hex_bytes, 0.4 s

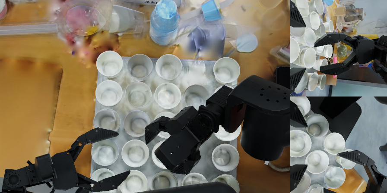R 40 952 39, -35 88 -32, -67 0 74, 80. L -48 944 43, 92 24 30, 31 0 -95, 85. Camera 1060, 0 98 18, 100 0 0

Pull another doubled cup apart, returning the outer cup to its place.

7DD7CE81C8008008003E280F83C82680080080033D
